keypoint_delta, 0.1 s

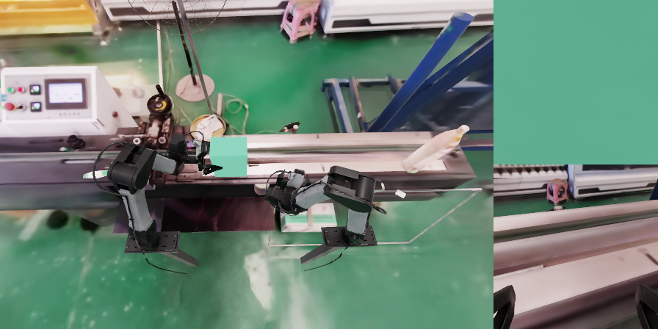R 214 900 451, 29 25 92, 96 -4 -29, 97. L -124 846 506, 99 14 5, 5 1 -100, 91. Camera 957, 0 87 49, 100 0 0

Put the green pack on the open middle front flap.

R517477515515482508517499486 L500462494496495533506484451
